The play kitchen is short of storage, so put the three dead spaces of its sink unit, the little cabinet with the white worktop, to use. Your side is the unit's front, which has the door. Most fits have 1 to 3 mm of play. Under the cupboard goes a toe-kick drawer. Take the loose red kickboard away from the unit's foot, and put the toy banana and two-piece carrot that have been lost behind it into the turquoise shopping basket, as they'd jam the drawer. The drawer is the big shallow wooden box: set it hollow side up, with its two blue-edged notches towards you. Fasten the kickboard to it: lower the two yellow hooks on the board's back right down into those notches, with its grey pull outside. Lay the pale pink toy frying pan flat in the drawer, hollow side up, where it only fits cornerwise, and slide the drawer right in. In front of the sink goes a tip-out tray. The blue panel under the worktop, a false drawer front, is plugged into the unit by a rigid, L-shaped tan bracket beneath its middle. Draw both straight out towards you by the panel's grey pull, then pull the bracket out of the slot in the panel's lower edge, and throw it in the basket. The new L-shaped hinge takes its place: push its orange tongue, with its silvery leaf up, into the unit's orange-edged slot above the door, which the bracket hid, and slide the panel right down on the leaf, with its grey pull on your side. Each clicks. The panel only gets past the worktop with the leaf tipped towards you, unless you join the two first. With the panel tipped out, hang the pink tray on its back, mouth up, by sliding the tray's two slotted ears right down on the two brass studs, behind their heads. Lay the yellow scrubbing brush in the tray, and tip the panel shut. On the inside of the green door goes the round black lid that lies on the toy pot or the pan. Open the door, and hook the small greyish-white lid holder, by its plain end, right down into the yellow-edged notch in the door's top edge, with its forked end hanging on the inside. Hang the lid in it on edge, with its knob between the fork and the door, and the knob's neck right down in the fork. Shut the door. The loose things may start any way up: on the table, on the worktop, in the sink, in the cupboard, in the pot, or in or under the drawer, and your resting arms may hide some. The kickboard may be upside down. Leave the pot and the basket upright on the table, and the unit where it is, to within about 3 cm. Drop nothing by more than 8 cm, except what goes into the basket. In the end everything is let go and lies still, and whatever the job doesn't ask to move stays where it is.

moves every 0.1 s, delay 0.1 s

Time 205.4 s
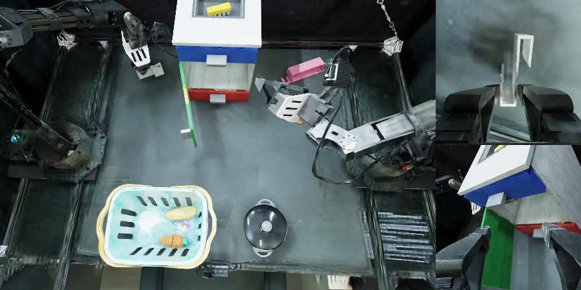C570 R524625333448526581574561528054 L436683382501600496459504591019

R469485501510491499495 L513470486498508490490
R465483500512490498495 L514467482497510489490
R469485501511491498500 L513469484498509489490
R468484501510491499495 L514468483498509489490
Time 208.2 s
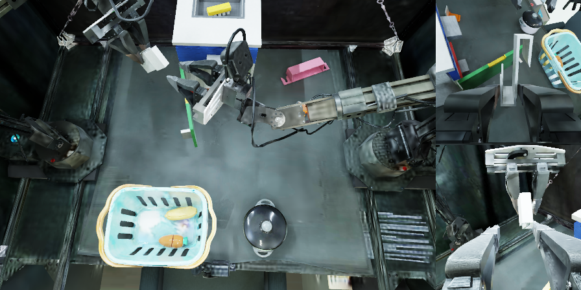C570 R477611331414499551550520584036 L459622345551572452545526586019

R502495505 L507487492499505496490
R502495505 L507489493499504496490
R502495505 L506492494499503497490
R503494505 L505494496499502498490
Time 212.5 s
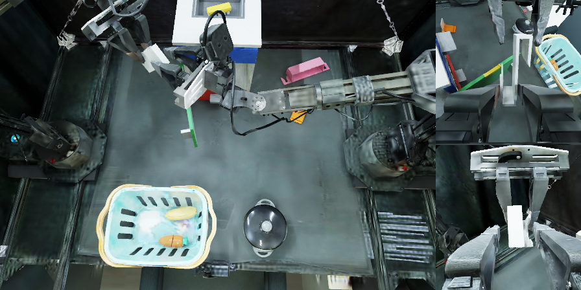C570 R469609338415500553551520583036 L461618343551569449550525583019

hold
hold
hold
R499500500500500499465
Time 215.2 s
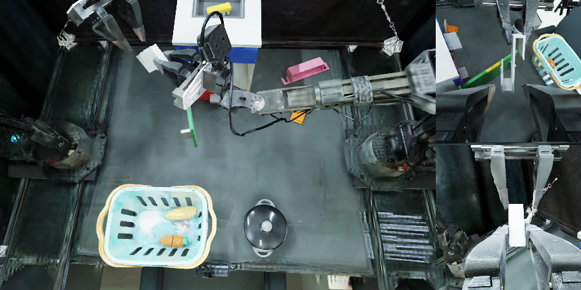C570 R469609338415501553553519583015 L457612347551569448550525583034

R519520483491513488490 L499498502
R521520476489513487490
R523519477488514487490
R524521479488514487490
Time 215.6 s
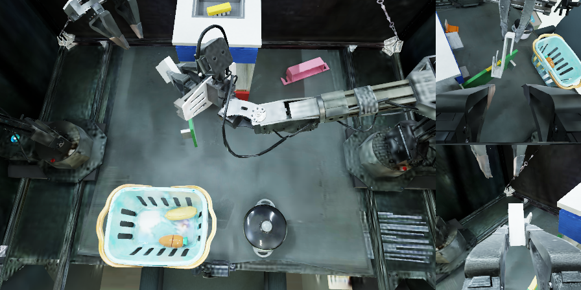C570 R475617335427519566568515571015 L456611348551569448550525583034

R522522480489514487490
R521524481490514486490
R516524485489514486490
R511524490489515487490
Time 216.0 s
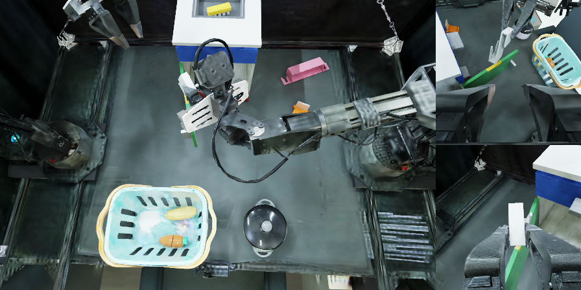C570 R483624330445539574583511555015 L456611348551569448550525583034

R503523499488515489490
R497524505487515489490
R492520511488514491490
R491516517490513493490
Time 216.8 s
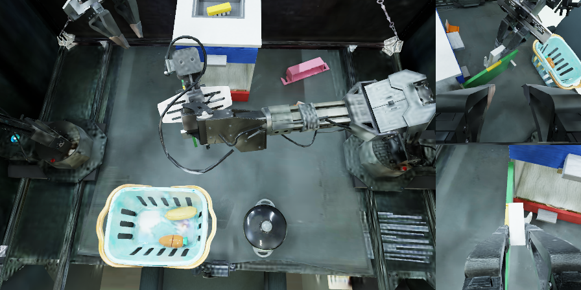C570 R482638334480565573597501526015 L456611348551569449550525583034

R495504505497504499490
R496503506497503500490
R496502506497503499490
R496503505497503499490
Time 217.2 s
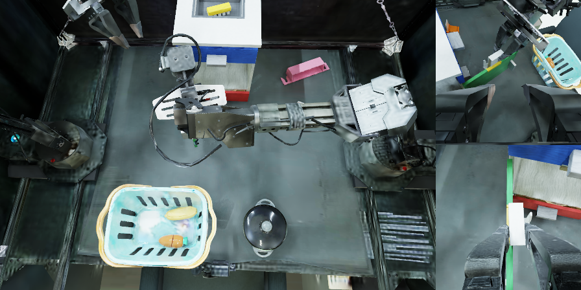C570 R480640336485568572598499521015 L456611348551569449550525583034

R496502505498503500490
R497500503
R498497502
R499496500
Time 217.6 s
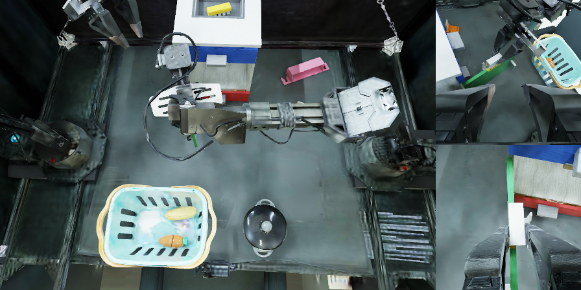C570 R479642337488570570598498518015 L456611348551569449550525583034

R499496501
R500497501
R500497501
R500497501
R500497501
R500497501
R500497501
R500497501
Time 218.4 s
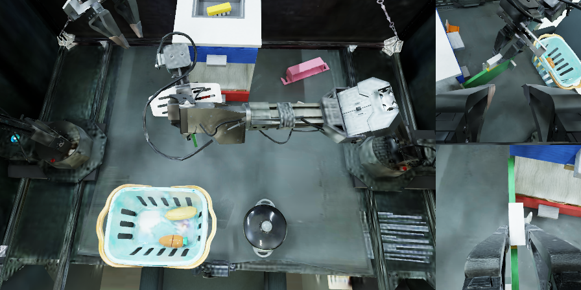C570 R479641337488570570598499519015 L456611348551569449550525583034

R501497500
R501496500
R501497500
R501497500
R501497500
R501497500
R500497500
R500497500
R500497500
R500497500
R500496500
R501496500
R500496500
R501496500
R500497500
R500497500
R501496500
R501497500
R500496500
R500495500
R500496500
R500496500
R500495500
R500495500
R500496500
R500496500
R500495500
R500495500
R500495500
R500495500
R500495500
R500496500
R500496500
R500496500
R500496500
R498497499
R495496498
R495498498
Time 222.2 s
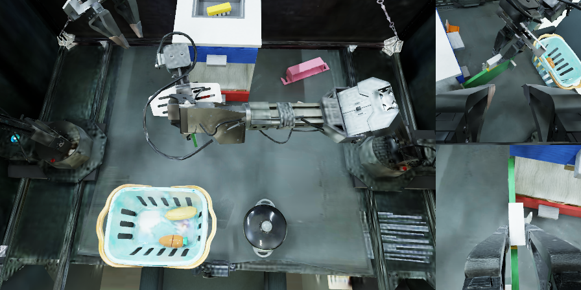C570 R479641338487570570598499518015 L456611348551569449550525583034

R497503498
R497507499
R497508499
R498507499
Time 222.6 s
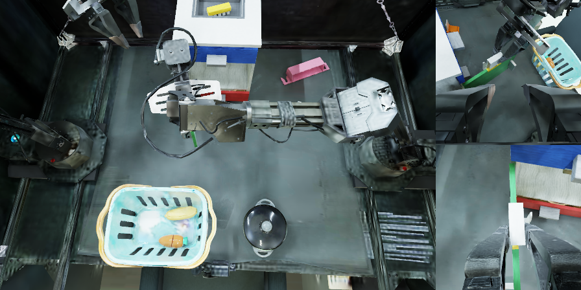C570 R479639338487570570598501518015 L456611348551569449550525583034

R498508499
R498507499
R498508499
R498508499
R498507499
R498507499
R498506499
R498505499
R498506499
R499505499
R499505499
R499505499
R499505499
R499504499
R499505499
R499504499
R499504499
R499504499
R499505499
R498504499
R498507499
R498508499
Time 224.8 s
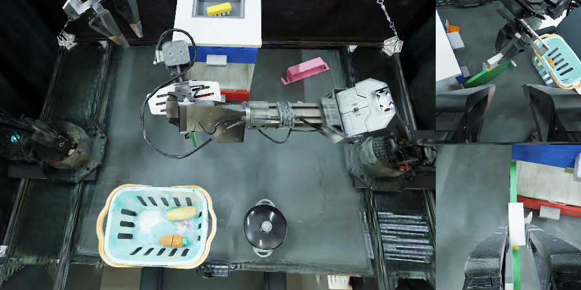C570 R478640338487570570598500518015 L456611348551569449550525583034

R499509499
R499511499
R500512499
R500512499
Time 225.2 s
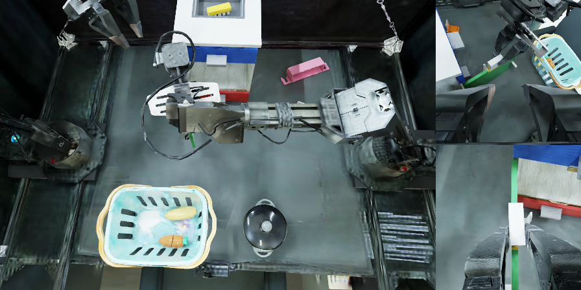C570 R478641337487570570598500519015 L456611348551569449550525583034

R501513499
R501512499
R501509499
R501508498
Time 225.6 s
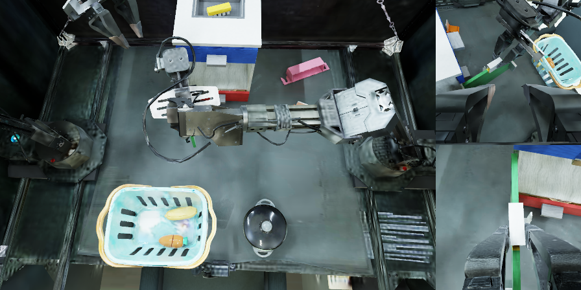C570 R478645338487570571598499519015 L456611348551569449550525583034

R501508498
R501506498
R501503498
R501501498
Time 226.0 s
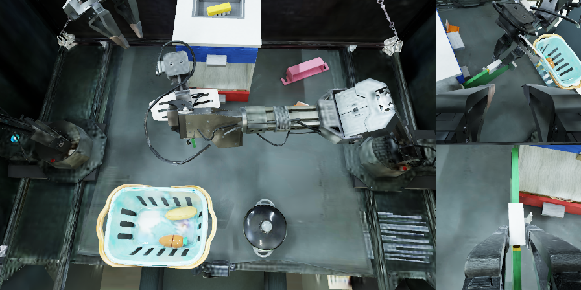C570 R478647338487570571598499519015 L456611348551569449550525583034

R501500498
R501500498
R501500498
R501500498
R501499499
R501499499
R501499499
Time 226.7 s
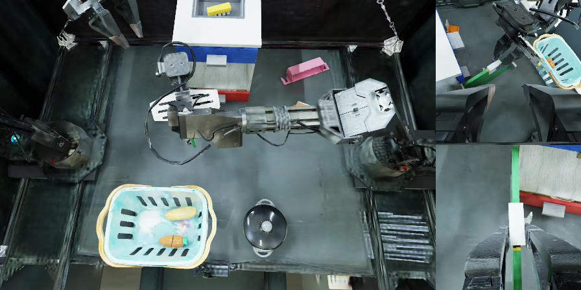C570 R478648338488570571598499519015 L456611348551569449550525583034

R501499499
R501499498
R501499498
R501498499
R501498499
R501498499
R501498499
R501497499
R501497499
R501497499
R501497499
R501497499
R501497499
R501497499
R501498500
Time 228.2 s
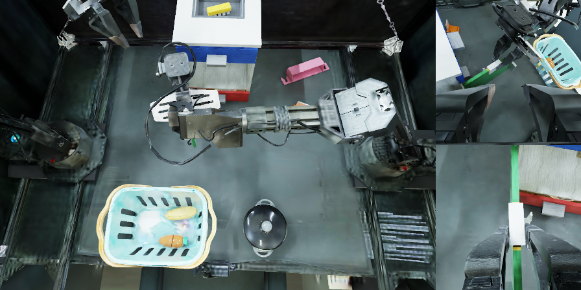C570 R478648338488570570598499519015 L456611348551569449550525583034

R500499500
hold
R500499501503499501490
R499499502507499502490
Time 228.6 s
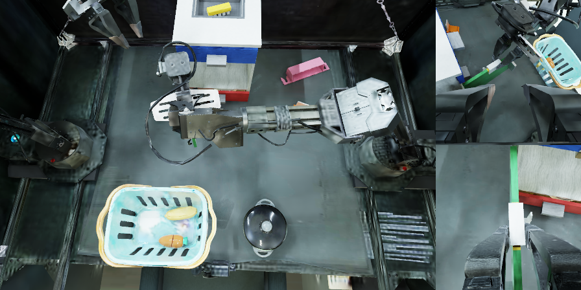C570 R478648338487570571598499519015 L456611348551569449550525583034

R499499503510500503490
R499498501511499503490
R499501499508499501490
R499503498504499500490
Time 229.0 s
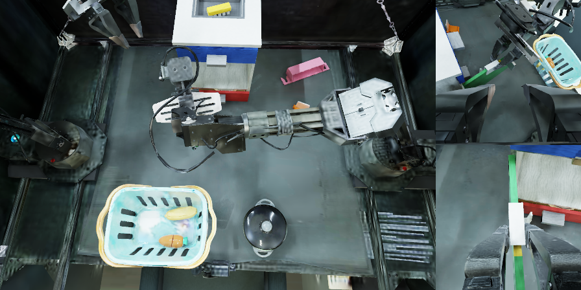C570 R478648339486562577598500518015 L456611348551569449550525583034

R499503497
R499503495
R500502493
R500503491
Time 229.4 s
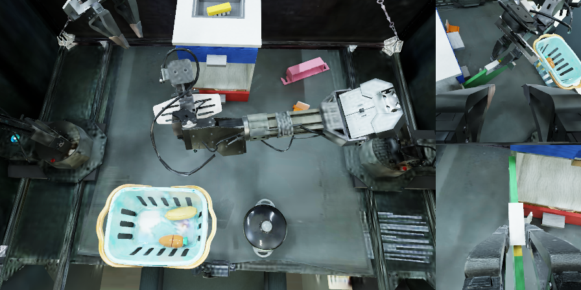C570 R478648339486560578598500518015 L456611348551569449550525583034

R500502493
R500502495
R499502496499499499490
R499501496496499499490
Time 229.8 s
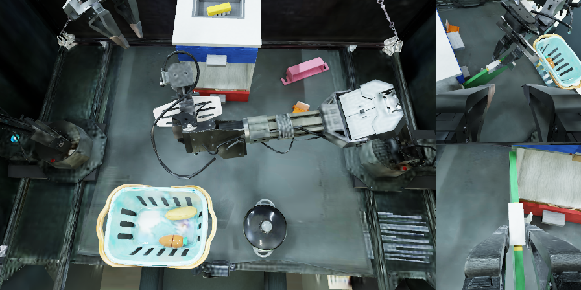C570 R479649338486560578598500518015 L456611348551569449550525583034

R499502496494499499490
R499501497493500499490
R499502498492500499490
R498504499492500498490
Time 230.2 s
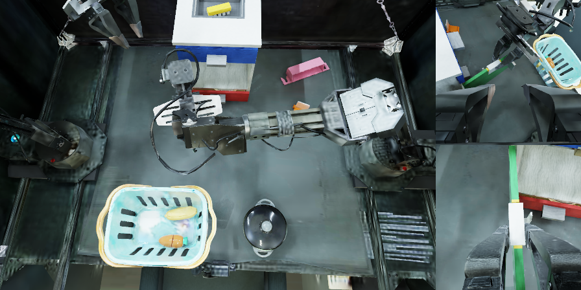C570 R479649337486566574598500518015 L456611348551569449550525583034

R498503498494499499490
R498503499
R498502499
R498502499
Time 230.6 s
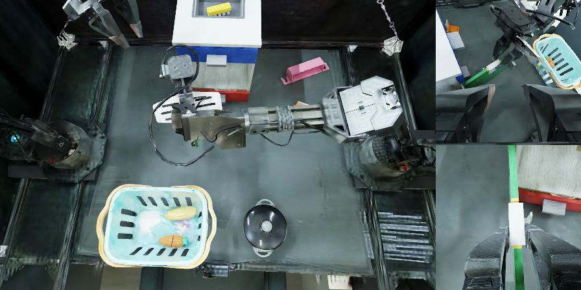C570 R479650337487570570598500518015 L456611348551569449550525583034

R498502498
R498502498
R498501499
hold
R499502499
R499502500
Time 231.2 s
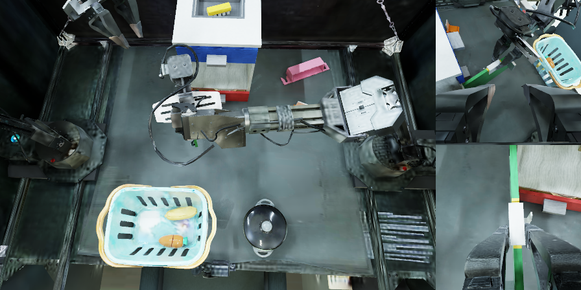C570 R479650337486571570598500519015 L456611348551569449550525583034

R499502500
hold
R499502500
R499502500
hold
R499502500
hold
hold
R500502500
hold
R500503500
R500503500
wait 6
R500500500501500500514
R500500500501500499511
R502493494500501499508
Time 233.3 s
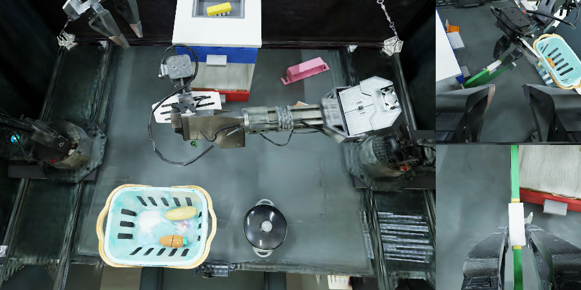C570 R478650337486570570598500519021 L456611348551569449550525583034

R503486487
R504483481
R504482478
R503487485
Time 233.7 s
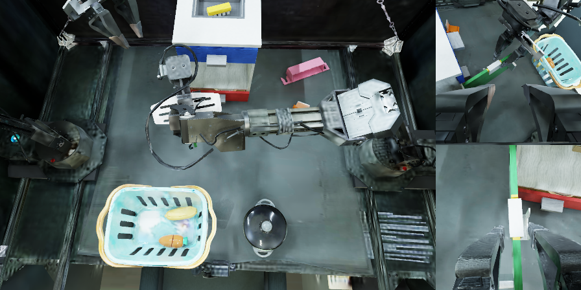C570 R479646334487570570598500518025 L456611348551569449550525583034

R502493492
R501496497
R501497499
R501497499
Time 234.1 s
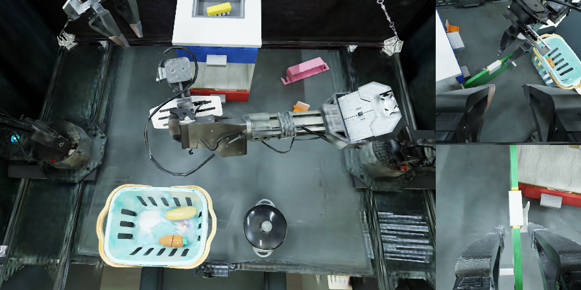C570 R479644331487570570598500518025 L456611348551569449550525583034

R502498499
R501498499
R502498499
R502498499
R502498499
R502498499
R502498499
R501498499
R501498498
R501498499
hold
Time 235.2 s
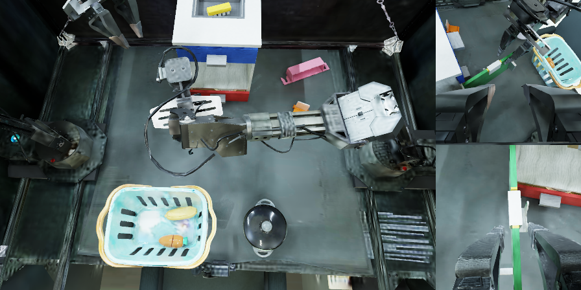C570 R479644331488570570598499518025 L456611348551569449550525583034

R500498499
R500498499
hold
R500498499
R500498499
R500498499
R500498499
R500498499
hold
R511497490498498503500 L509507490502500501500
R522496481496496505500 L517512479503500502500
R519493482497496505500 L516511478503501501500
R522493480496496505508 L517512475503501501500
R527498480495496504508 L518515474504500502500
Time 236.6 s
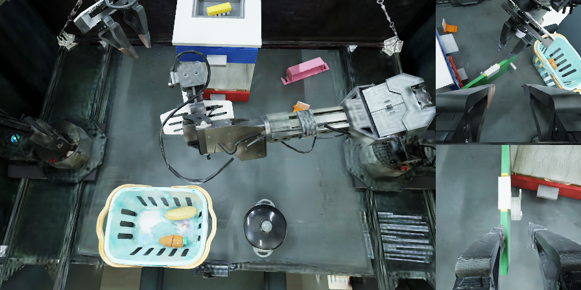C570 R485643326482572567598504522027 L460614343550571450549524584034

R529496479495496505500 L521516471504500502500
R531496476495496505506 L522517469504500502500
R532497474494495506505 L522517470505500503500
R534498473494494506500 L523518469505500503500
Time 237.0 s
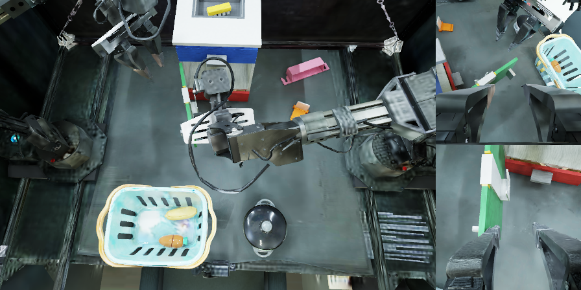C570 R494642319475574562596511526036 L468620334549574454547522585034

R524500481496496504500 L515513478504500502500
R524501481496496503506 L516513478503500501505
R528502479495496504506 L518515477503499502505
R533501475494496505500 L522518470504500502500
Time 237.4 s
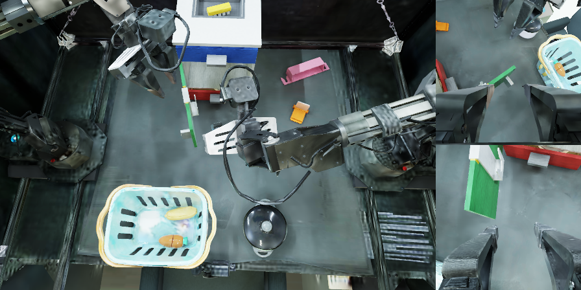C570 R503640311467576556593519530041 L474625326547577458546519587037

R525502481496497503500 L516515477503501502500
R525503481496496503505 L516515478503501502500
R528504480496496503505 L519516477504499502500
R533503475495495504500 L523518470505500502500
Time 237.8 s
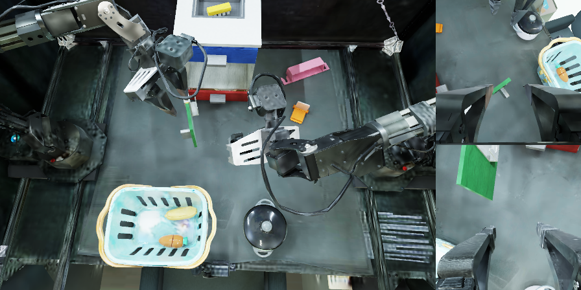C570 R512638303459576550591527533045 L480629317546580461545518588039

R524504481496496503500 L517514477504501502500
R524505481496496502506 L517513479504501501500
R528505479496496503506 L521512478504500501500
R533504475495496503500 L524513471504500501500
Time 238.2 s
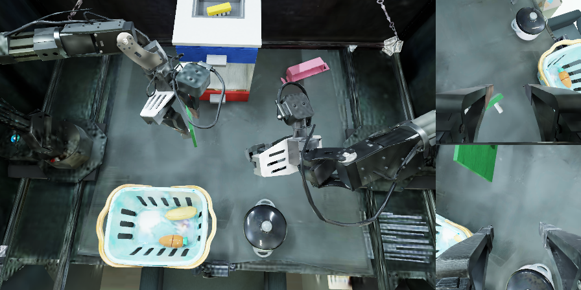C570 R521637296452576543587535535050 L486636309543583464544516588039

R524506481497496502500 L518508477504501500500
R524506482497496502505 L519508478504501500500
R527506480497496503505 L522509477504500500500
R532505475496495504500 L526512471504500500500
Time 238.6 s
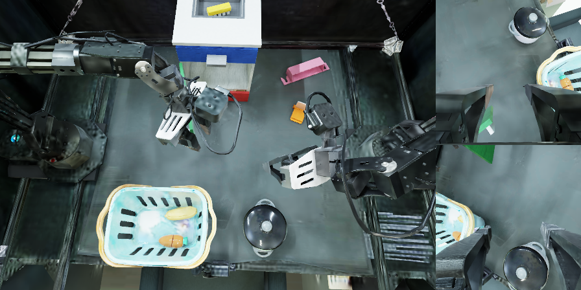C570 R531636288446576536583542537055 L493640301540585467543514589039

R523506483498496502500 L518507477504501499500
R521507485499496501505 L519507478504501499505
R523508485499497501505 L522509476504500500505
R527507480498496502500 L526511471505500500500
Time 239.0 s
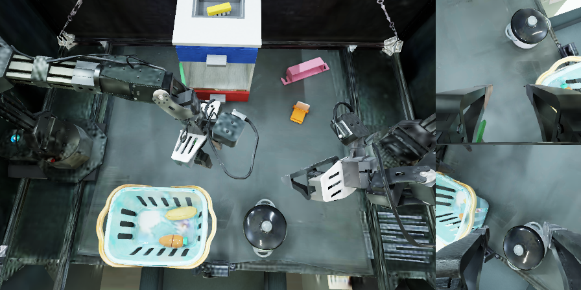C570 R539634281440574529578549538059 L499645293538587470542512590042

R519508486500497501500 L518505477504501499500
R516508489501497500500 L518505477504501499500
R516508490500498501500 L522506476504500499500
R519508486500497501500 L526509470504500500500
